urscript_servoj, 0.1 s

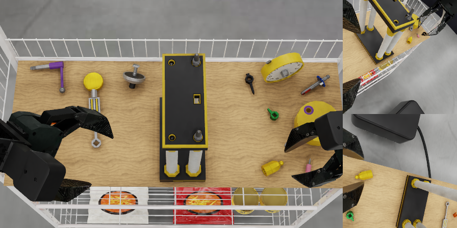R joints -42 -43 46 -81 2 8 81, 497 -181 104, -6 52 -85, 97 22 7, 41. L joints -76 64 -86 -103 19 -4 -56, 466 139 214, 9 -61 -79, -81 42 -42, 78. Camera 238 30 1025, 35 0 -94, 1 -100 0
servoj([-0.7387, -0.7457, 0.7979, -1.4137, 0.0369, 0.1455, 1.4215]) # right
rq_move(144) # right
servoj([-1.3288, 1.1188, -1.5073, -1.8056, 0.3260, -0.0782, -0.9842]) # left
rq_move(43) # left

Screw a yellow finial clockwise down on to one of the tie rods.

servoj([-0.8485, -0.6491, 0.8860, -1.2434, 0.1252, 0.0268, 1.4951]) # right
rq_move(143) # right
servoj([-1.2717, 1.2239, -1.5100, -1.8598, 0.4087, -0.0599, -0.8915]) # left
